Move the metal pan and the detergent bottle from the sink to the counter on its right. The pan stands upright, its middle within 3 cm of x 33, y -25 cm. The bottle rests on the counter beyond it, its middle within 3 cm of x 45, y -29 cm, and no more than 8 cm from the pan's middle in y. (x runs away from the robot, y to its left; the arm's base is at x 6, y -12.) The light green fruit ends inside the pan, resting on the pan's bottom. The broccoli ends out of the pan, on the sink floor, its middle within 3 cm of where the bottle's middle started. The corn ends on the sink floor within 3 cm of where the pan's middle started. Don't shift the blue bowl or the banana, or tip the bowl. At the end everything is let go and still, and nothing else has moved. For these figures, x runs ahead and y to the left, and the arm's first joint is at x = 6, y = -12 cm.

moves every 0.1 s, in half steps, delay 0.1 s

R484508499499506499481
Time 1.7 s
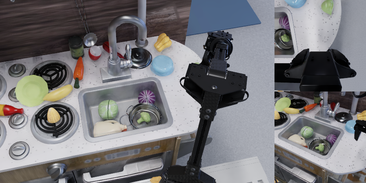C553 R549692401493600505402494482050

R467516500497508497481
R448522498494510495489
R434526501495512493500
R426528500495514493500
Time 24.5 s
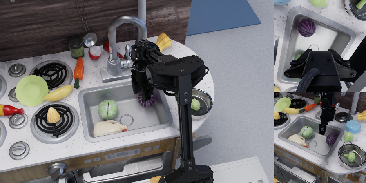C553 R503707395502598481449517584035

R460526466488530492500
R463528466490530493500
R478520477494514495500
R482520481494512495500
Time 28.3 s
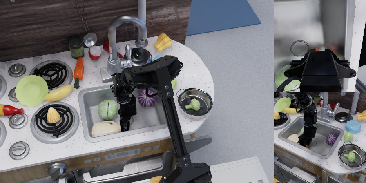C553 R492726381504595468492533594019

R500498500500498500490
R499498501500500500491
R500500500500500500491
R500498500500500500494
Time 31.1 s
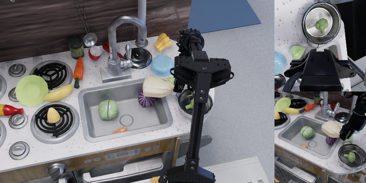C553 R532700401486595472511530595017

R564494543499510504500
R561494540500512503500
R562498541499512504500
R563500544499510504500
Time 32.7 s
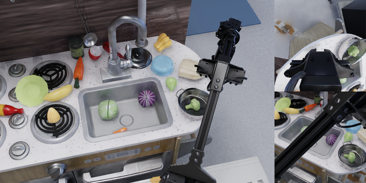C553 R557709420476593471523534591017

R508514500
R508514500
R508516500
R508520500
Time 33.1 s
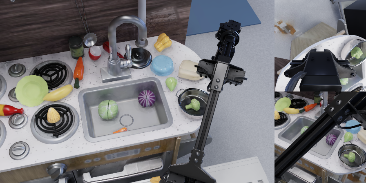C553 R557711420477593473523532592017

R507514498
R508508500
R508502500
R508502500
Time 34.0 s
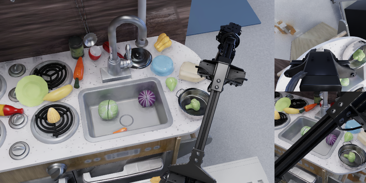C553 R558713420476593473523532592017

hold
hold
R500500500500500500517
R500498500500500500517
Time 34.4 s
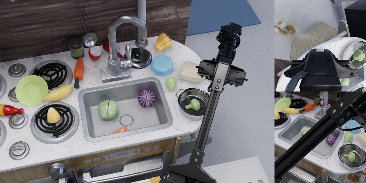C553 R558713420476593473523532592022

R500498500500500500511
hold
hold
hold
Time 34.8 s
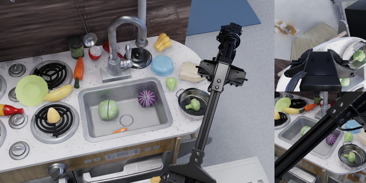C553 R558713420476593473523532592032

R504482504
R506468508
R498450496505490494500
R486442479510482490500
R473448461512478487509
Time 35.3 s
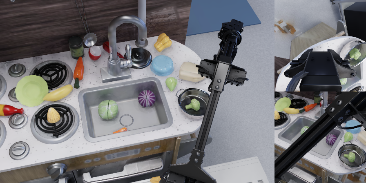C553 R558707418479594474519530593032

R461456453515474484509
R465472462508480488505
R465478462508480488500
R464486450509476487500
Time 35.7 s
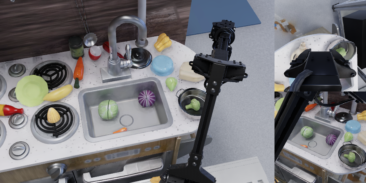C553 R553702410491597479508522597041

R458488448508476488500
R463488458508478488500
R476490475504484493500
R481494480504486493500
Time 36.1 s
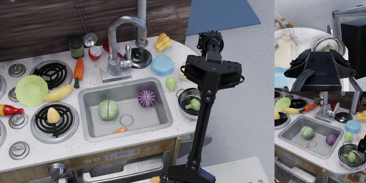C553 R547701401499598482497518598041

R482498478505488491500
R482496481503490494500
R487498485503490494500
R488500486503492494500
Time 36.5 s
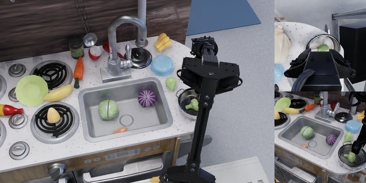C553 R545702397504599484491516598041

R490500488503494494500
R490500493503494494500
R491502495504494496500
R493506496503494497500
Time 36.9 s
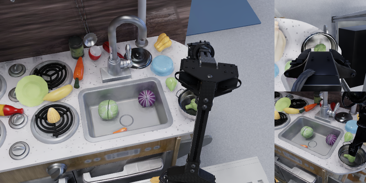C553 R544703395507599485487516598041

R494508495501494496500
R497504497503496494500
R496500499
R496498502
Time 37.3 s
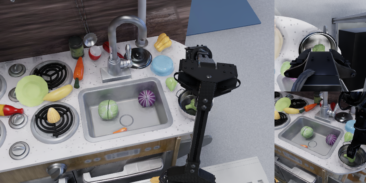C553 R544705393510598485485516598041

R497496503
R497496503
R497496503
R497496503
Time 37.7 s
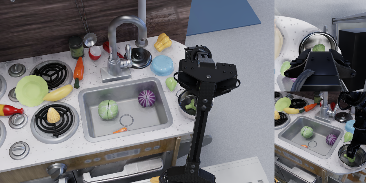C553 R543705394510598486485516598041

hold
hold
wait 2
R504514496
R507526495499502501500
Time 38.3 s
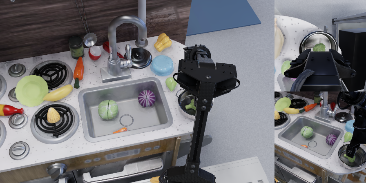C553 R543705394511599488485514598041

R508524491
R505524491
R505524491
R507520493
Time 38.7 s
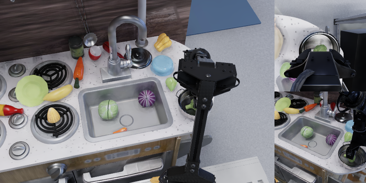C553 R543708394510599488484514598041

R507520493
R505520494
R504518493
R505516491
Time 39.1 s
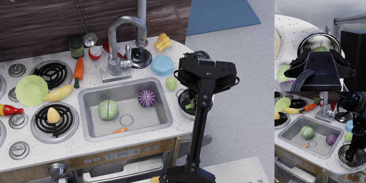C553 R543710394510599488484514598041

R505518491
R505514494497502500494
R505510494497502500494
R504508496497502500489
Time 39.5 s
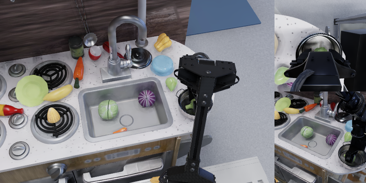C553 R544712393510599488484514598036

R505508494497502500489
R505506494497502500489
R504506496497502500494
R503506494497502500494
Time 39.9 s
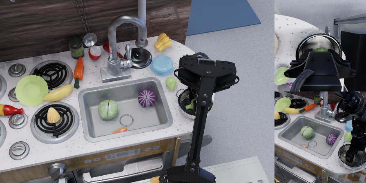C553 R544712393510599488484514598034

R504506496497500500494
R503506497497500500504
R503504497
R503504497
R503504497
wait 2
R499484499
R497468500501500501500
R494450503
R490432505503498503500
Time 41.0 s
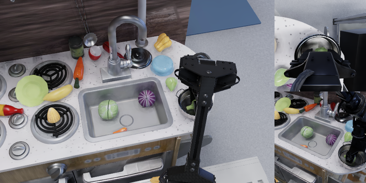C553 R544710392510598485486517598034

R459426503506486503500
R429430503507476504500
R414456499507472504500
R411480496506472503500
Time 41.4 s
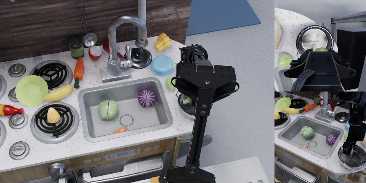C553 R537700391511599487476515596034

R418492492504478504500
R418500492504478504500
R416504491504478504500
R418506492504478504500
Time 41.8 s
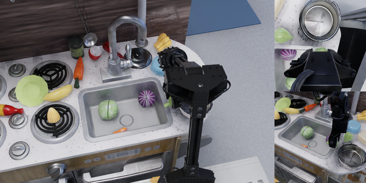C553 R523702389513598487462517591034

R420508492503478506500
R416510491503476506500
R420510489503478506500
R419510488503478506500
